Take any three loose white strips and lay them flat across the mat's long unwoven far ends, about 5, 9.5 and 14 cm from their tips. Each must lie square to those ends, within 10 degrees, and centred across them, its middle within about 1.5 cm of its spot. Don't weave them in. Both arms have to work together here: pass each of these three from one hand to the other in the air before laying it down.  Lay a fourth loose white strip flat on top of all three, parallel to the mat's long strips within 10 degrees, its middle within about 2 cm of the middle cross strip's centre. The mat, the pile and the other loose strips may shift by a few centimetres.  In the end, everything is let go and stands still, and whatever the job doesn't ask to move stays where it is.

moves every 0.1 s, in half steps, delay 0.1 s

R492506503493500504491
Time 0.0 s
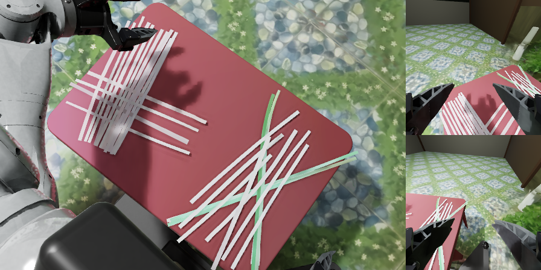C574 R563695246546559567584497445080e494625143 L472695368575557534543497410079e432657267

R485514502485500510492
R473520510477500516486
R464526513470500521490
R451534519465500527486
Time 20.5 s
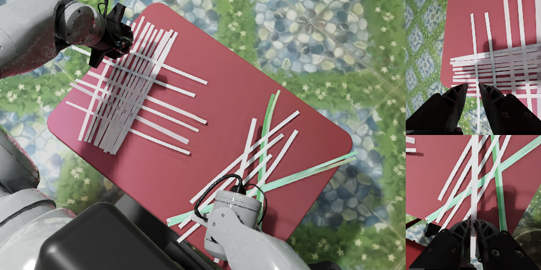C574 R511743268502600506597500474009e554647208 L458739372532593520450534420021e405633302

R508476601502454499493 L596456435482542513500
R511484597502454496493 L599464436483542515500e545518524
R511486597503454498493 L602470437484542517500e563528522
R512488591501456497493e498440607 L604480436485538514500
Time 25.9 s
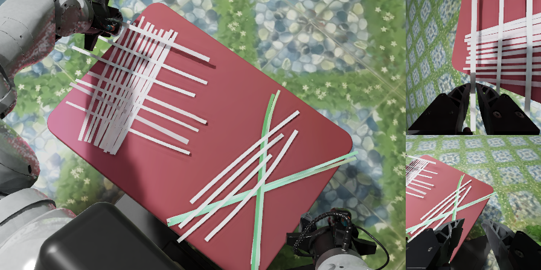C574 R555712269508582557599500487039e586607185 L448745393535586538464550421009e418638307

R503500493
hold
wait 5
L500512500
L497524499
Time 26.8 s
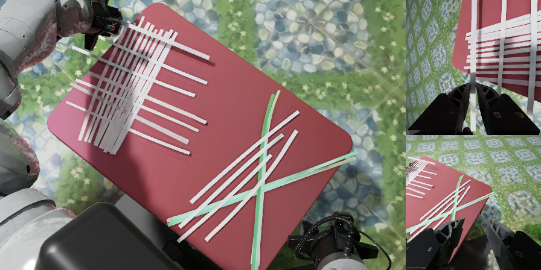C574 R555712268508582557599500486039e586606183 L448746394535585539465550421009e420639308

L498532497
L497532499
L498522501
L499506503
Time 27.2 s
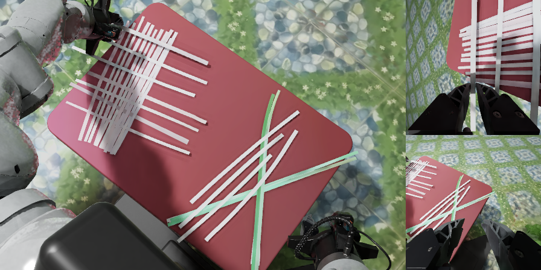C574 R555712268508582557599500486039e586606183 L448752393536585538465550421009e431639312

hold
hold
hold
hold
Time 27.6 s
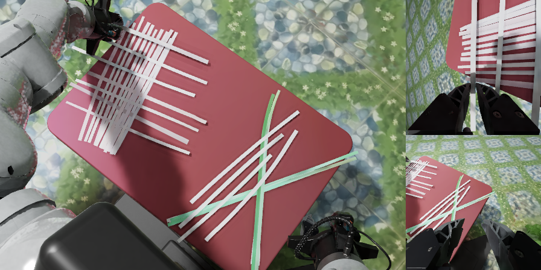C574 R555712268508582557599500486039e586606183 L447752393535585539465550421009e435639314

L500506500502498503493
L500510500505496504493
L502508496504498502514
L501504494501498502514e473508484
L497498499500500500511
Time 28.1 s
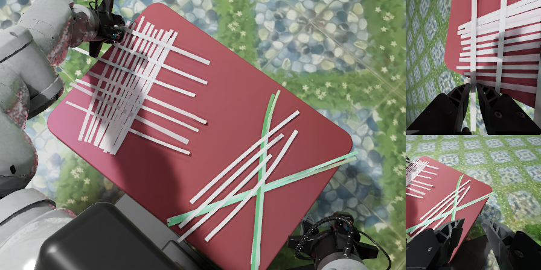C574 R555712268508582557599500486039e586606183 L448754393533585541465551421015e433640312

L496498500
L494500501
hold
hold
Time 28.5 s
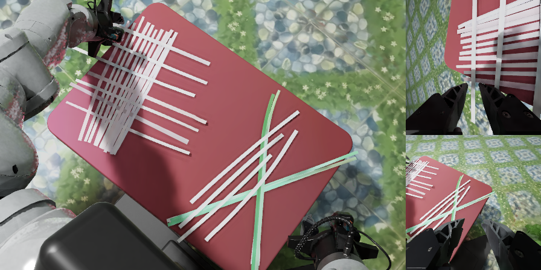C574 R555712268508582557599500486039e586606183 L447754393532585541465551421021e432640312

L502498499
L502496499
L503478493498502501500
L504462488499506503500
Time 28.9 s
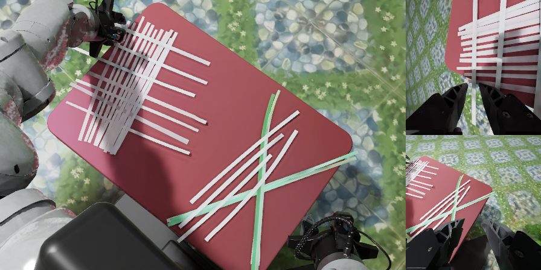C574 R555712268508582557599500486039e586606183 L448753393532586540465551421021e428640310

L530450458499522506500
L550452429495534510500
L572460403495546515500
L580468394494552518500
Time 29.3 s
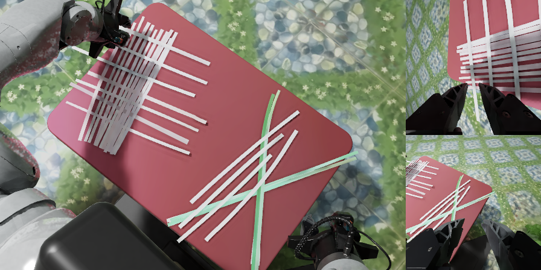C574 R555712268508582557599500486039e586606183 L454744384533588533450546427021e411637304

L584480384496556519500
L583484387500556519500
L582492385500556519500e496502493
L581494384503556520500e507512493
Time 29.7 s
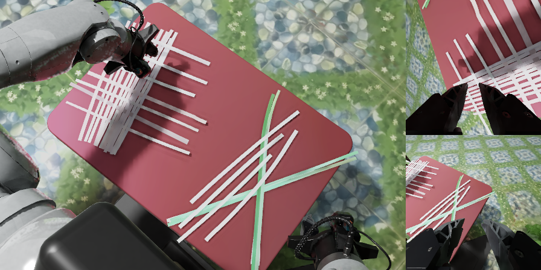C574 R555712268508582557599500486039e586606183 L470740363530593520420536452021e405633303

L585496386506556517500
L588496384505556516500
L589498386507556515500
L588498388511556514500
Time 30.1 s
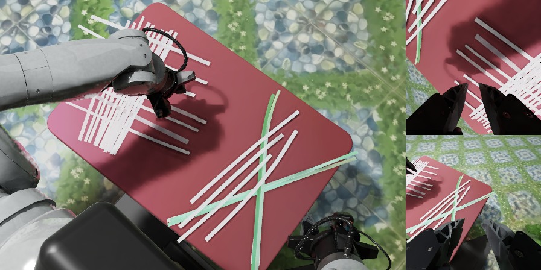C574 R555712268508582557599500486039e586606183 L486740341522596514403524489021e409636302

L586502385513556513500
L586504385514558510500
L586508385514558510500
L585510386515558509500e565542472
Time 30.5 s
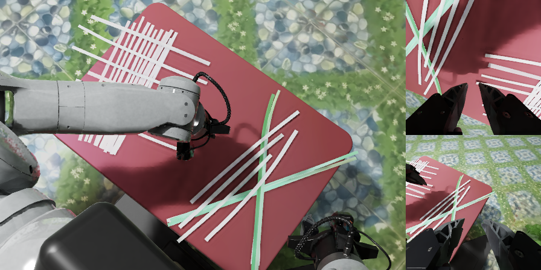C574 R555712268508582557599500486039e586606183 L502741319519597516406513531021e419643301

L582514393516554507500e564540470
L570520397515550505500
L555524421514542503500
L542528439511532503500
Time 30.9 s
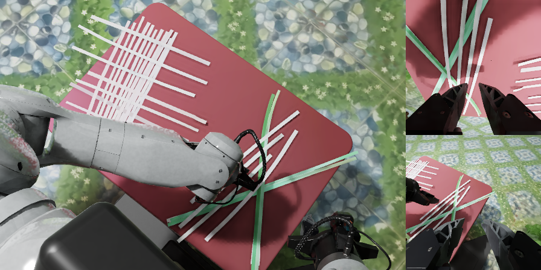C574 R555712268508582557599500486039e586606183 L518744298521596520424504565021e431650296

L520526468506518501500
L510520482501508502500
L500510500
hold
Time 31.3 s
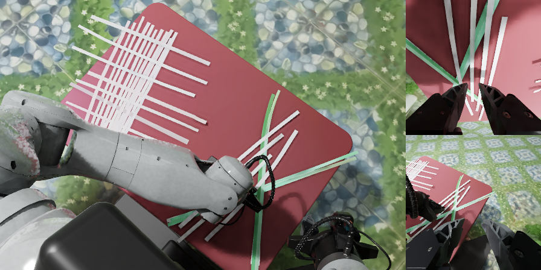C574 R555712268508582557599500486039e586606183 L522748292522595521432500573021e437652294

hold
hold
L502504499
L503510498
L502512496500498500500
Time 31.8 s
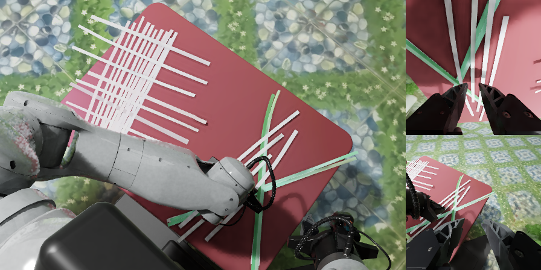C574 R555712268508582557599500486039e586606183 L522749292522595521432500573021e437652293

L501508497
L501508497
L502510499
L499512498
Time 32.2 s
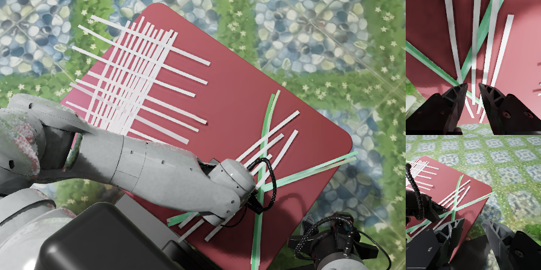C574 R555712268508582557599500486039e586606183 L523751292522595521432500573021e438652293

L500508500
L500508500
L502510499
L500512500
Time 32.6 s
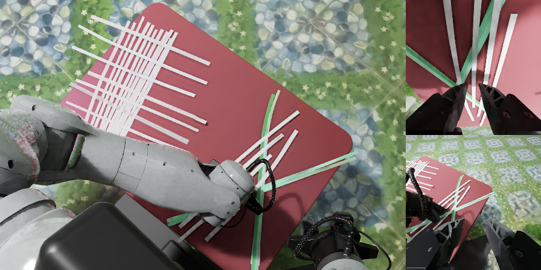C574 R555712268508582557599500486039e586606183 L522752292522595521432500573021e439653292

L500508500
L500508500
L502508499
L500508500
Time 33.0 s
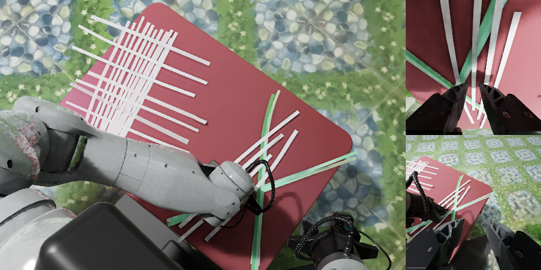C574 R555712268508582557599500486039e586606183 L522754292522595521432500573021e440653292

L501508502
L501508502
L502508499
L500500500
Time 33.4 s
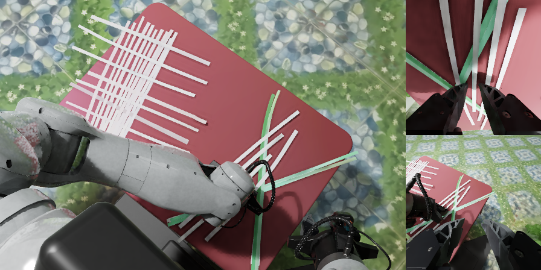C574 R555712268508582557599500486039e586606183 L523755292522595521432500573021e441653291

L500500500
hold
hold
hold
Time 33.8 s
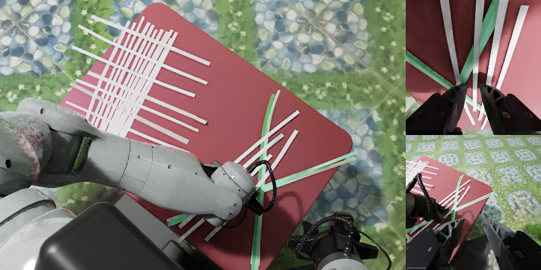C574 R555712268508582557599500486039e586606183 L524755292522595521432500573021e441653291

L494500499500500500491
L490500499500500500491
L490500499500500500482
L493500500500500500487
L497500499500500500495
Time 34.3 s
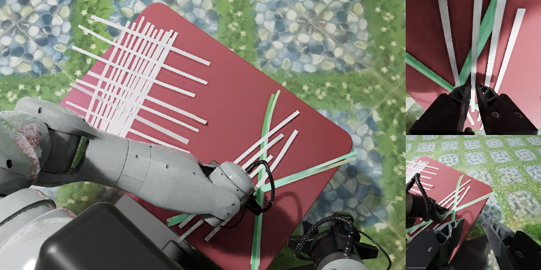C574 R555712268508582557599500486039e586606183 L523755292522595521432500573007e441653292

L497500499500500500495
L497500499500498500495
L494482509
L489466516
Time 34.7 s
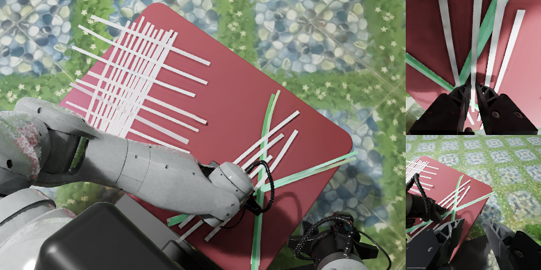C574 R555712268508582557599500486039e586606183 L522755292522595521431500573007e439653292

L475454546501494497495
L461454569499490498495
L444460599500488500495
L440466608502486499495
